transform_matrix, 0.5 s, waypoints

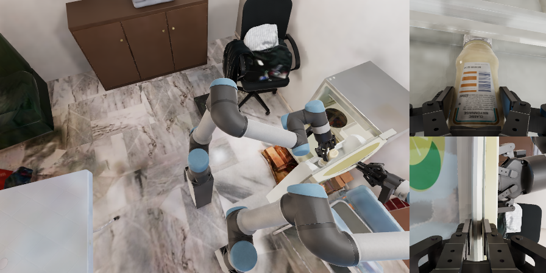R 640 -149 267, -7 88 -47, 0 47 88, 11. L 601 -36 193, 18 -68 -71, 96 27 -2, 49. Camera -158 -186 1177, 20 45 -87, 91 -41 0
right matrix: -0.998 0.005 -0.069 0.640 -0.059 0.468 0.882 -0.149 0.037 0.883 -0.467 0.267; gripper: 0.011
left matrix: -0.208 0.962 0.176 0.601 0.681 0.271 -0.681 -0.036 -0.703 -0.022 -0.711 0.193; gripper: 0.049

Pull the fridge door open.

right gripper: 0.000
left matrix: -0.203 0.965 0.168 0.601 0.687 0.263 -0.677 -0.035 -0.697 -0.022 -0.716 0.191; gripper: 0.070
